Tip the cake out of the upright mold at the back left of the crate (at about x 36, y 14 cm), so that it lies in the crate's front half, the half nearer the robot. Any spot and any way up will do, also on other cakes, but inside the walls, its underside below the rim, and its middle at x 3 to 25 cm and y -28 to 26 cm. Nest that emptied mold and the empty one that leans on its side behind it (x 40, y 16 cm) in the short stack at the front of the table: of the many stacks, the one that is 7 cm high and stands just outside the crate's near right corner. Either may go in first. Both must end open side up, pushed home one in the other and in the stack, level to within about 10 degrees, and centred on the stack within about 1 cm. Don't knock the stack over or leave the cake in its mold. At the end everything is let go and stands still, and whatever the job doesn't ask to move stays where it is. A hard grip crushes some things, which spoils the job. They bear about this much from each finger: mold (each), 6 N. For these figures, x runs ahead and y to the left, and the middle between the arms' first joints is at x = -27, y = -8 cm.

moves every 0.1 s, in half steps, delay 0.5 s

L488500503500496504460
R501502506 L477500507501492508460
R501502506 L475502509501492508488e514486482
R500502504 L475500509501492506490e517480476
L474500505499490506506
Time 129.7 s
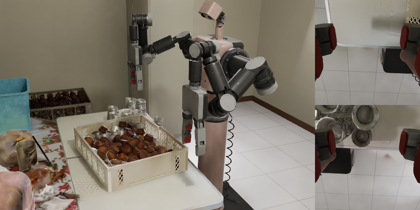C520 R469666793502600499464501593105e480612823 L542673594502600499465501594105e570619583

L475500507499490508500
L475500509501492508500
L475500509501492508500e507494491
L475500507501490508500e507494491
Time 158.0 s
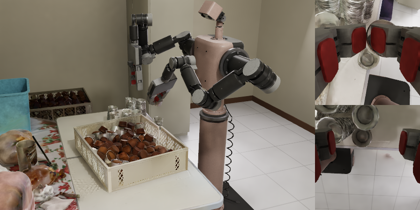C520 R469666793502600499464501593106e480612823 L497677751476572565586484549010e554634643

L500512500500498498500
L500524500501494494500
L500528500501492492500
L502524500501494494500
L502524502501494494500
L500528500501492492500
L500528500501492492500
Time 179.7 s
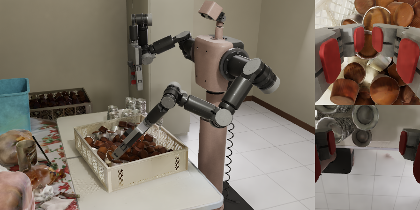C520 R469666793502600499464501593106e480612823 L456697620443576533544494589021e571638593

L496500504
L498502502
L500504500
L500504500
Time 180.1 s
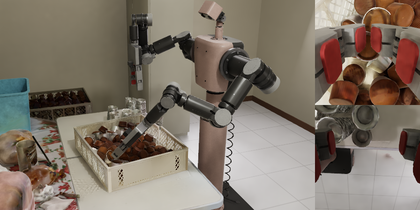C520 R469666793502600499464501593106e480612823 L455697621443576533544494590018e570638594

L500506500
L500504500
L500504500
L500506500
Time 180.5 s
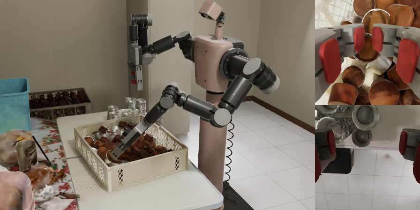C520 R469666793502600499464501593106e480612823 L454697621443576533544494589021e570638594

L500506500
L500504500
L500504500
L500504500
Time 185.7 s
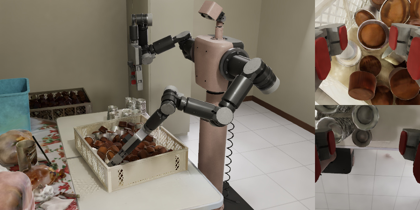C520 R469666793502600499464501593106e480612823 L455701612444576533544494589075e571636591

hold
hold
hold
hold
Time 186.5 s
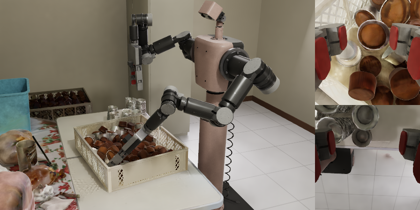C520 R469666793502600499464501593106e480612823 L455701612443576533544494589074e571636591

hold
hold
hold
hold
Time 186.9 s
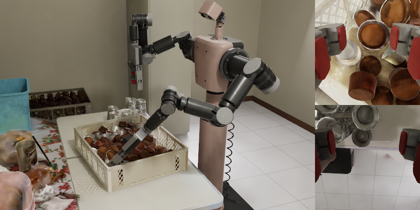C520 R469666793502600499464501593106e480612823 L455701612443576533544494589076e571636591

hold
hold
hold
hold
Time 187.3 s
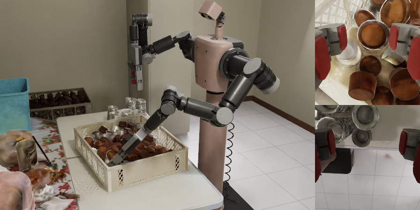C520 R469666793502600499464501593106e480612823 L455701612443576533544494589075e571636591

hold
hold
hold
hold
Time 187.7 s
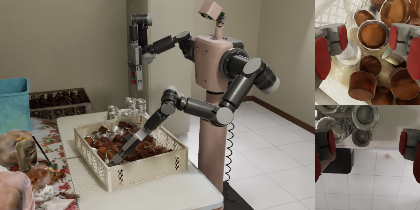C520 R469666793502600499464501593106e480612823 L455701612443576533544494589073e571636591

L500500504
L498500504
L498502504
L498502504
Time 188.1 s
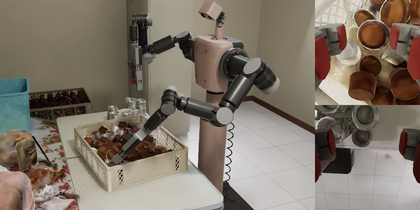C520 R469666793502600499464501593106e480612823 L455701612443576533544494589075e571636591

L499500506
L500500504
L500502502
L498504502
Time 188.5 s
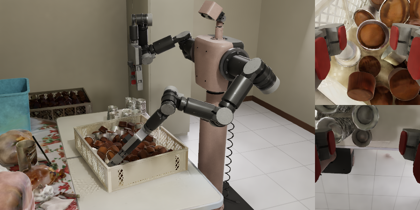C520 R469666793502600499464501593106e480612823 L455701612443576533544494589076e571636591

L498504502
L498502504
L498502504
L498504502
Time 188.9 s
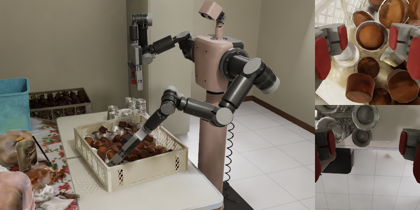C520 R469666793502600499464501593106e480612823 L455701613443576533544494589074e571636592

L498502502
L498502502
L496502502
L496504502
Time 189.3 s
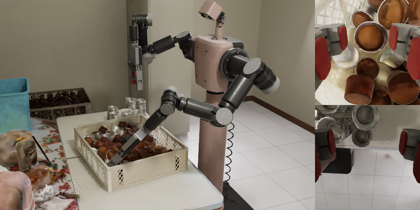C520 R469666793502600499464501593106e480612823 L454701614443575533544494589073e570637592

L498504500
L498504500
L496504502
hold
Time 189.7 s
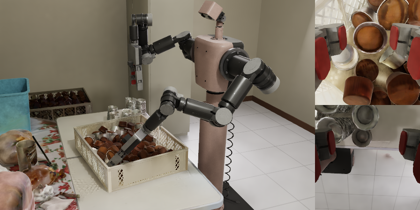C520 R469666793502600499464501593106e480612823 L454702614443576533544494589075e570637592

L498502502
L498502502
L498504500
L498504500
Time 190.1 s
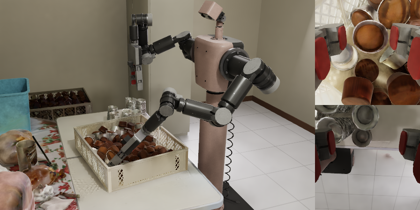C520 R469666793502600499464501593106e480612823 L454703615444576533544494590076e570637593

L498504502
L496504502
L498502502
L498502502
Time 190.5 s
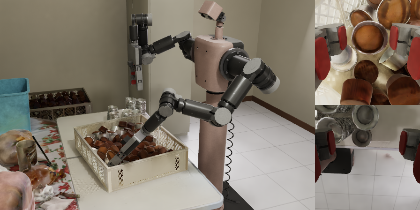C520 R469666793502600499464501593106e480612823 L453704615444576533544494590076e569637593

L496504500
L498504502
L498504502
L496504502
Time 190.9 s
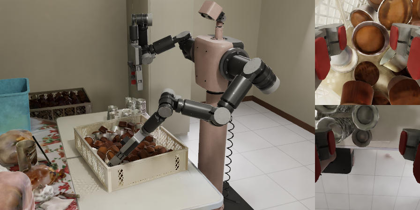C520 R469666793502600499464501593106e480612823 L453705615443576533544494590076e569637594

hold
hold
hold
hold
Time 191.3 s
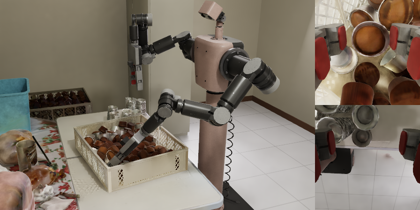C520 R469666793502600499464501593106e480612823 L452705616443576533544494590075e569637594

hold
hold
hold
hold
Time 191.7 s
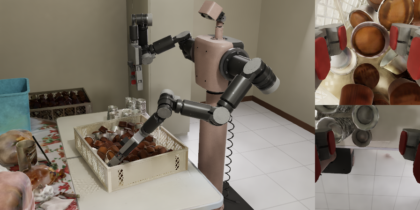C520 R469666793502600499464501593106e480612823 L452706616443576533544494590075e568637594

hold
L502500500500500500495
L502500500500500500495
L500500502500500500495
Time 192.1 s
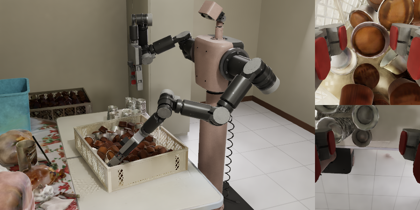C520 R469666793502600499464501593106e480612823 L452706616443576533544494590074e568637594

L500498504500500500495
L500498502500500500496
L500498500500500500495
L502498500500500500508
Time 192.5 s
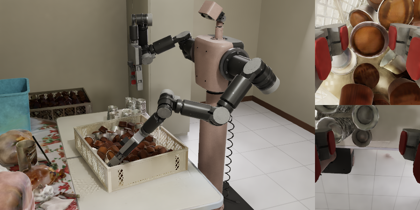C520 R469666793502600499464501593106e480612823 L452706616443576533544494589070e568637594

L500498502
L500498502
hold
L502488500
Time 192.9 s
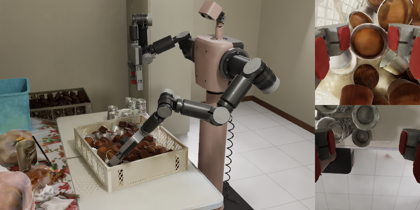C520 R469666793502600499464501593106e480612823 L452705616443576533544494589058e568637594

L504478500
L506470501
L508464501
L517450510
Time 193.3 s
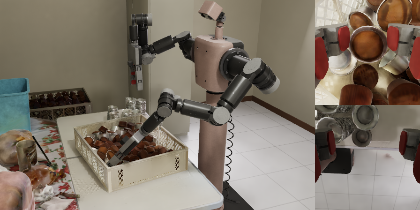C520 R469666793502600499464501593106e480612823 L452705616443576533544494589055e568637594

L526438517
L526440519
L522444518
L513470511
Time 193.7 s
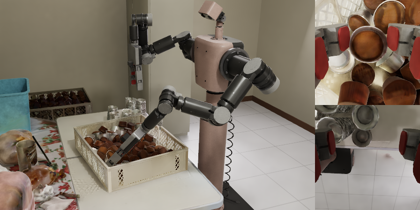C520 R469666793502600499464501593106e480612823 L453701617444576533544494589055e569636593

L502492504
hold
hold
L508494517512488497500
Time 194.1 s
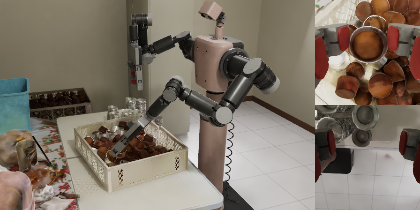C520 R469666793502600499464501593106e480612823 L458688620444576533544494590055e570636591

L514488539523476491500
L521486556535468488500
L524480566543462487500
L524482570545462485500
L524482572545462485500
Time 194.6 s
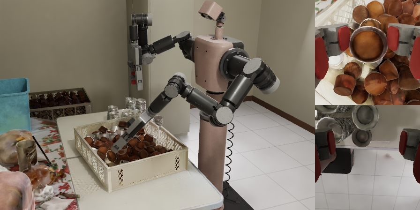C520 R469666793502600499464501593106e480612823 L459685621443575533542492590055e571636591

L524484568544462483500
L524488566546464483500
L521494564548466480500
L521502560548468478500
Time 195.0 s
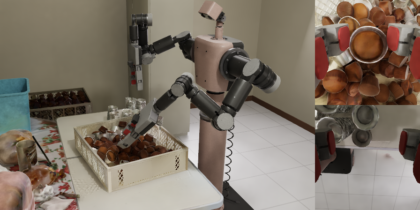C520 R469666793502600499464501593106e480612823 L464682634441571538516464592055e573644596

L521502558548468480500
L521502558548468480500
L521504558550468478500
L521502558550470478500
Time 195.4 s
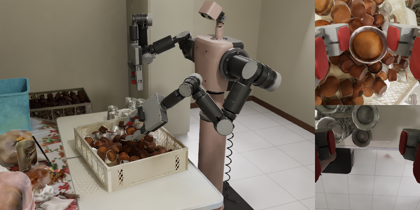C520 R469666793502600499464501593106e480612823 L469678648438565544484434573055e576654608

L522504556550470478500
L520504554550470480500
L517506544550472480500
L514508533550474480500e554518532
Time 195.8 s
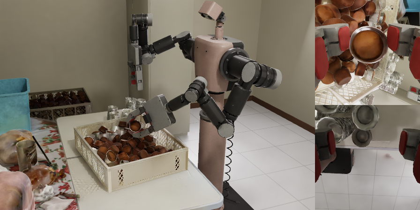C520 R469666793502600499464501593106e480612823 L473679661435557551457418537055e581662622

L508512515550478480500e554520498
L504516504548482482500
L502514498548482482500
L502514498550482482500e542508499
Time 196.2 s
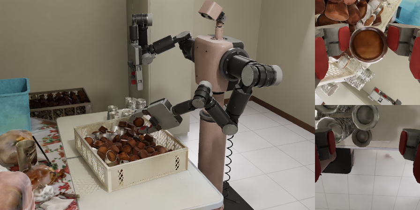C520 R469666793502600499464501593106e480612823 L477679672431547556440420494055e590667639

L502516498548484482500e545510489
L504516498548486482500
L502518498549488484500
L500518498549488484500
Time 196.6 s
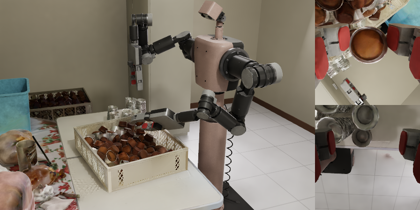C520 R469666793502600499464501593106e480612823 L478680675427535559435439456055e600670643

L502518498539492488500e526506481
L502514500531496490500e525508471
L504512500515498494500
L502506498
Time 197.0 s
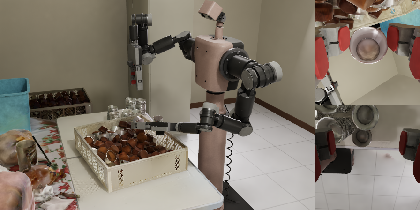C520 R469666793502600499464501593106e480612823 L478683676424521562435469431055e607671644

hold
hold
hold
L500490500488502499500
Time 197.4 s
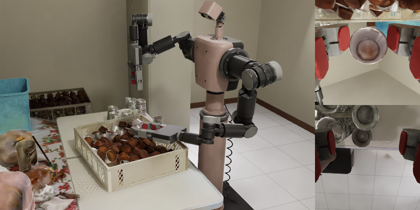C520 R469666793502600499464501593106e480612823 L478686676422511562437495422055e611672641

L500480500478502499500
L500474502466504506500
L498470504457508511500e486504485
L497470506450512518500e484506470
L499474508446516524500
L501478510446520524500
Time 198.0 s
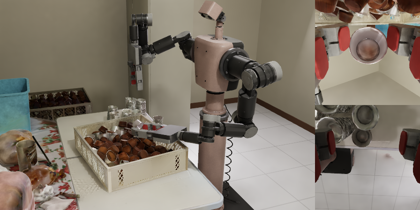C520 R469666793502600499464501593106e480612823 L478686675422515561437492423055e611672641

L501480512446522524500
L502482514448524524500
L504484516448526524500
L504484516448526524500
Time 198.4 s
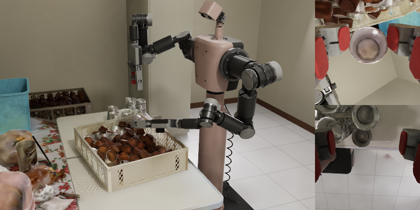C520 R469666793502600499464501593106e480612823 L478680676424528559435461435055e608672639

L504484518448528522500
L504486522448530524500
L505486528453530526500
L511490543457536525500
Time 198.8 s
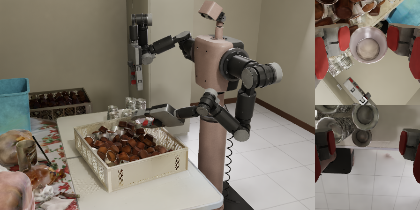C520 R469666793502600499464501593106e480612823 L478677679429538559437429470055e600672631

L510494553461540527500
L511498557463540528500
L513500559463542528500
L513500559465544526500
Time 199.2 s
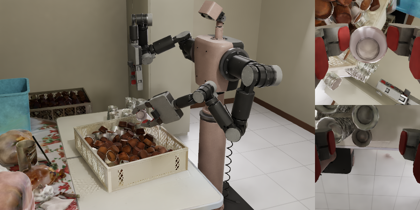C520 R469666793502600499464501593106e480612823 L479674683434548557450415514055e590668622

L513498559465542526500
L511498561463542528500e449464516
L513498563463544528500e449464530
L516498569467544528500
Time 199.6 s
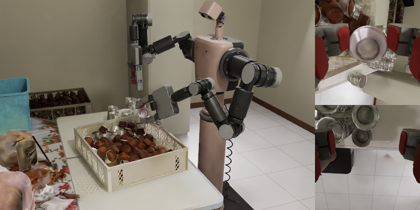C520 R469666793502600499464501593106e480612823 L482673694441553561478417551055e581663617

L519498574469544528500
L526504584473546529500
L531506593475550531500e479488559
L535510597477550529500e482490573
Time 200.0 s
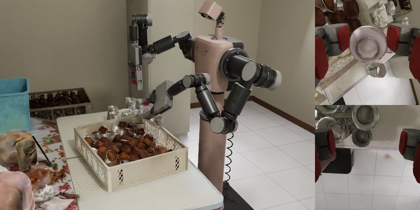C520 R469666793502600499464501593106e480612823 L485673707450559563516434574055e571655616

L538506604481550528500
L535510597479548529500
L535508597479548529500
L527506581483542524500e488470572
